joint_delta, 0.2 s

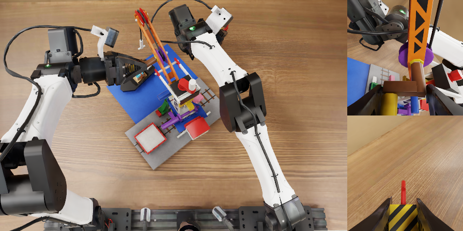R joints 25 161 143 -49 56 62, 593 -135 55, 53 -66 -52, -78 -63 1, 26. L joints 3 98 68 -26 70 7, 381 114 230, 25 -93 -27, -60 -36 71, 45. Camera 29 21 890, 31 1 -95, -1 -100 -1

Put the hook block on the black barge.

R500508513490501500474 L512409378641457339455
